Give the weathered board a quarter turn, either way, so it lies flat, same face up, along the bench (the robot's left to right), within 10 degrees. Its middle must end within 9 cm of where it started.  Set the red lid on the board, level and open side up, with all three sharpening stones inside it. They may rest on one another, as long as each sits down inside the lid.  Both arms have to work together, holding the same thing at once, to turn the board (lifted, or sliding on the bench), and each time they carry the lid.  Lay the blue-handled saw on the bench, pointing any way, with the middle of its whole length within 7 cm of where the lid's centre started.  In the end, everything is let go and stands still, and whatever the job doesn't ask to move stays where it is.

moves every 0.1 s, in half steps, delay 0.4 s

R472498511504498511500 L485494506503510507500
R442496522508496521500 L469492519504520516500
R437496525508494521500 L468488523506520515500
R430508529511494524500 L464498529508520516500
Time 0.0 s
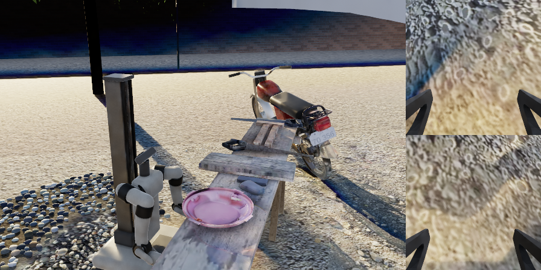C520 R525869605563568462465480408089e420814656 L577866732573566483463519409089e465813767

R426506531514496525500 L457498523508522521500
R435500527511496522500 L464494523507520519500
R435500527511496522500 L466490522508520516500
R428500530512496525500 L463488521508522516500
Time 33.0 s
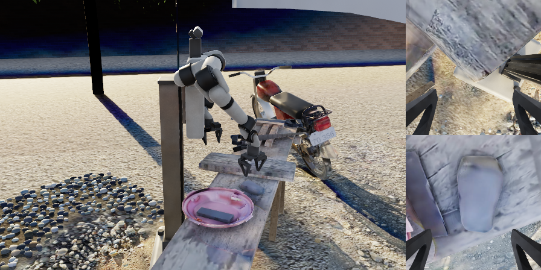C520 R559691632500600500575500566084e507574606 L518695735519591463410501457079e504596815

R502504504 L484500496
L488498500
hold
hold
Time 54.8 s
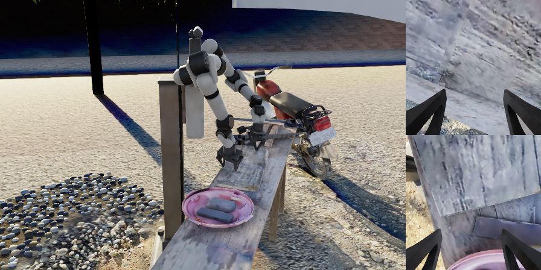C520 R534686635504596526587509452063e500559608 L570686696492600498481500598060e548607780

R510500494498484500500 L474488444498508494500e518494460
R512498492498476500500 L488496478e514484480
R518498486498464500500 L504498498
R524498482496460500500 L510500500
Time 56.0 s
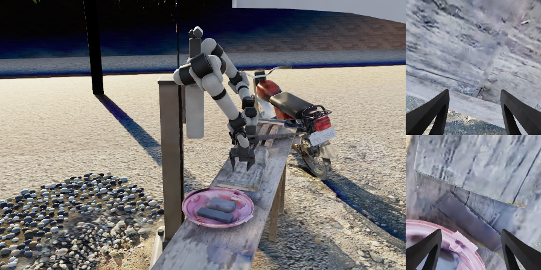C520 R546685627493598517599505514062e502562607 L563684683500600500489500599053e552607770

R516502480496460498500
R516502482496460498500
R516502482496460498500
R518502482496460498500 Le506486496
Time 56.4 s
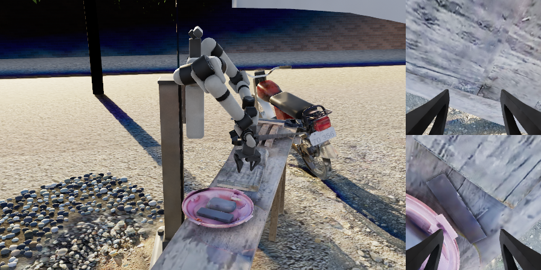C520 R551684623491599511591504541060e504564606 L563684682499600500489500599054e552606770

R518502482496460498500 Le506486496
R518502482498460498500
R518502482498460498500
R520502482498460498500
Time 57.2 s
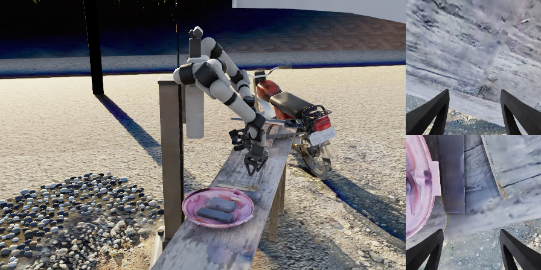C520 R561684616493600502554502584060e507572605 L563684683499600500489500599054e553605769

R518504484500462496500e514518504
R514504484500464498495e514516504
R524494488500468496495
R530490490500474494500
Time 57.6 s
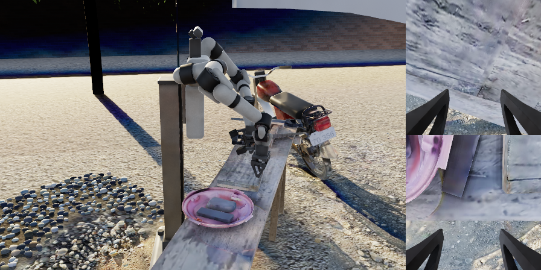C520 R566683613497600500528501596060e509576604 L563684682499600500489500599054e553604769

R510498492498486498500
R502502494500488500500
R504502490500482500500
R508502490500480500500
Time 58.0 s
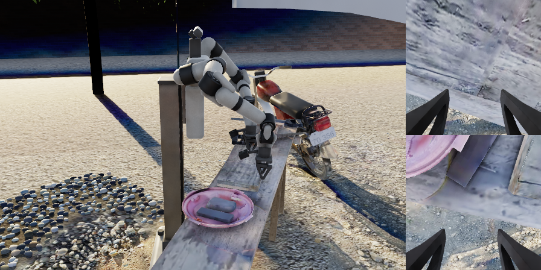C520 R570683610499600500506500600055e511579605 L563684682499600500489500599054e553604769

R506504492500480500500 Le504490496
R502504494500488500500 Le504490496
R496502496
R494502498
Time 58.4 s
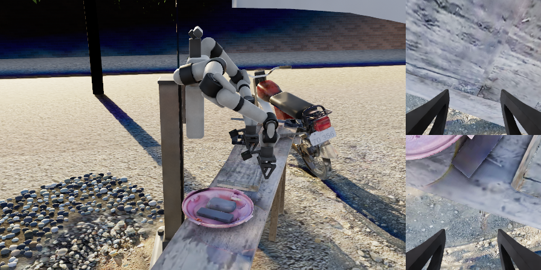C520 R571683609501600501496499600055e511581605 L563684682499600500489500599054e553604769

R496502496
R496502494
R496502496
R496500498
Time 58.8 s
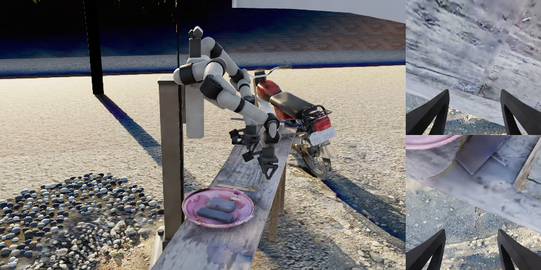C520 R572683609501600501490499599055e512582605 L563684682499600500489500599054e553603769

R498500496
R500500496
hold
B499497498
B496492495
B494488494
B492484492
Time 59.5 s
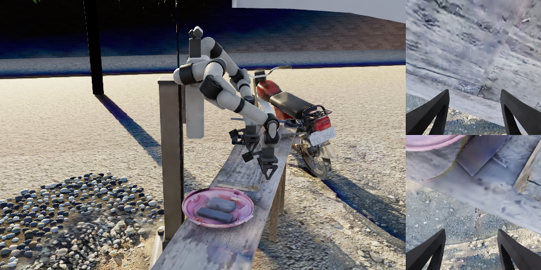C520 R572683608501600501489499599055e511582604 L563684682499600500489500599054e553603769

B491483491
B490483491
B490483492
B490483492
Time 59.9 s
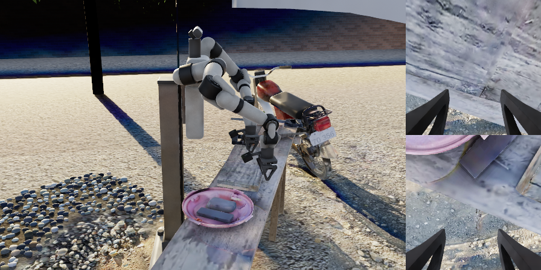C520 R570683606501600501490499600055e510582602 L562684680499600500490500599054e553603766

B490483492
B490483492
B489483491
B489483491
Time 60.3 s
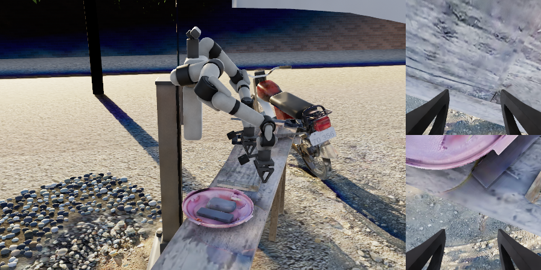C520 R566683600501600501492499600055e506582598 L559684675499600500491500600054e552603761

B489483491
B490483492
B490483492
B490483492
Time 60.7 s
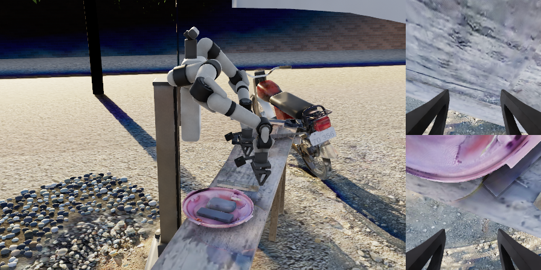C520 R561683594501600501494499600055e501582593 L556684668499600500493500600054e550603755

B490483492
B490483491
B490483491
B490483491
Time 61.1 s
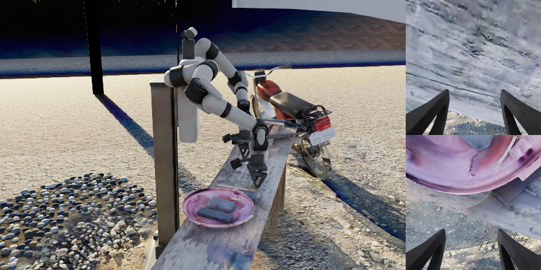C520 R557683588501600501496499600055e496582588 L553684663499600500495500600054e548603750

B490483492
B490483492
B490483492
B490483492
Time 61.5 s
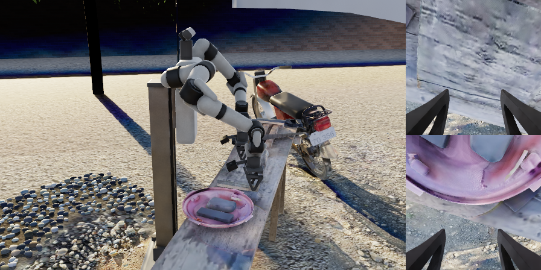C520 R552683583501600501497499600055e492582584 L549684657499600500497500600054e547603744

B490483491
B490483491
B490483491
B490483492
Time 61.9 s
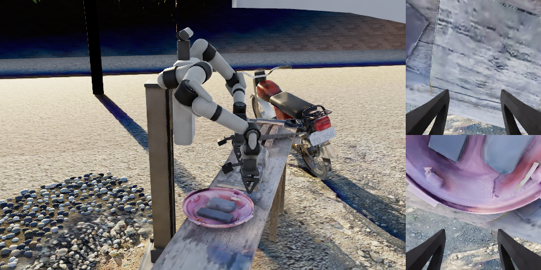C520 R548683577501600501499499600055e487582579 L546684652499600500499500600054e545603739

B490483492
B490483492
B490483492
B490483491
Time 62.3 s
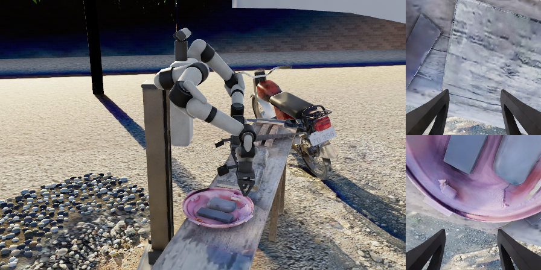C520 R543683572501600501501499600055e482582575 L543684646499600500500500600054e543603733

B490483491
B490483491
B490483492
B490483492
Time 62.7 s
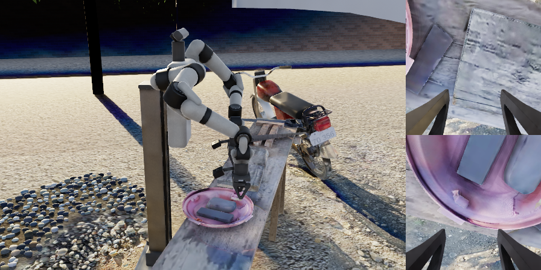C520 R539683567501600501502499600055e478582571 L539684642499600500502500600054e541603729

B490483492
B490483491
B490483491
B490483492
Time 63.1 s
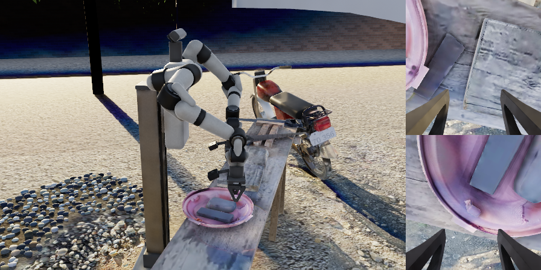C520 R533683561501600501504499600055e473582566 L535684636499600500504500600054e539603723

B490483492
B490483492
B490483492
B490483491
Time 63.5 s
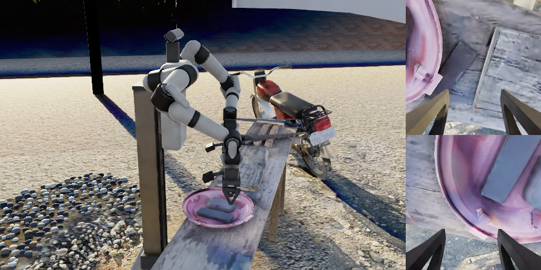C520 R529683557501600501506499600055e468582563 L532684631499600500505500600054e537603718

B490483491
B490483491
B490483492
B492487494
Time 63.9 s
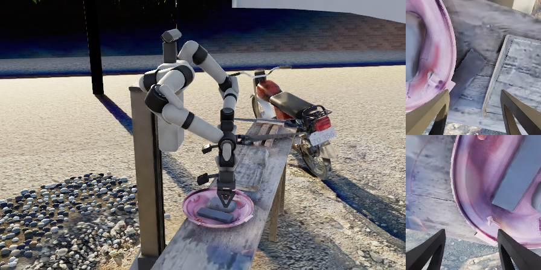C520 R523683551501600501508499600055e463582558 L528684625499600500507500600054e534603712

B495491497
B497495499
hold
hold
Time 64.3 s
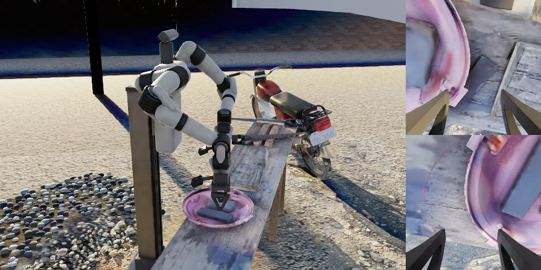C520 R518683546501600501510499600055e458582555 L524684620499600500509500600054e532603708

hold
R496526501500500502472 L496526499500502498473
R494546501498500502472 L494546499500502498473
R489554506500500502485 L494552501500500500486
